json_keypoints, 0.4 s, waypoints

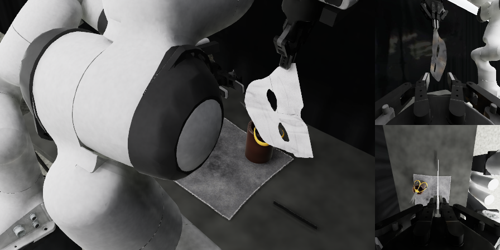R 431 -180 457, 0 9 -100, -100 0 0, 5. L 489 -16 261, -37 -90 23, -92 38 -1, 38. Camera -252 -496 941, 56 48 -68, 65 -76 0
{"right": {"points": [431.0, -190.3, 576.1, 442.8, -179.9, 456.5, 418.2, -179.9, 456.6]}, "left": {"points": [534.2, 92.4, 234.0, 462.6, -4.5, 260.9, 516.3, -26.7, 261.4]}}

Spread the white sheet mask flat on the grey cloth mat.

{"right": {"points": [431.0, -190.3, 576.1, 440.5, -179.9, 456.5, 420.4, -179.9, 456.6]}, "left": {"points": [459.6, 54.2, 199.3, 417.9, -47.3, 255.9, 475.7, -54.1, 256.4]}}
